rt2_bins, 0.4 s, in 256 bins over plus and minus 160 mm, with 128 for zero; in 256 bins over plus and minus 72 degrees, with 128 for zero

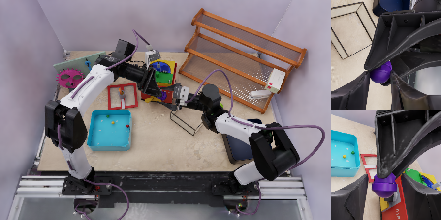R 308 6 242, 23 97 2, 86 -21 46, 51. L 321 15 250, -7 -90 -42, -79 -21 58, 32. Camera -155 3 963, 48 -2 -88, 0 -100 2

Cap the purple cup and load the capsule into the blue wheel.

0 126 128 128 127 128 129 107 127 128 128 128 128 127 255
